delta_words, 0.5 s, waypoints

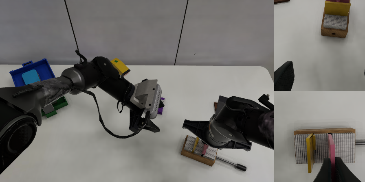R 202 571 255, 10 96 25, 92 1 -39, 3. L 60 558 321, 69 71 -16, -22 0 -98, 75. Camera 688, 0 80 59, 100 0 0

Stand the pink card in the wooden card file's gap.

R down 19 near 1 tipaway 0 close 3 L right 0 open 1
